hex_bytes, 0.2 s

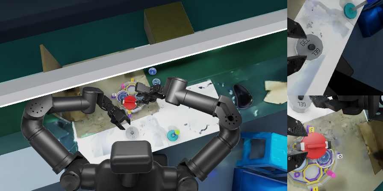R -27 1102 356, -55 83 7, 13 0 99, 34. L -104 1176 199, 41 82 -39, -69 0 -72, 39. Camera 1329, 0 95 32, 100 -1 0

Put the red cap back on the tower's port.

done
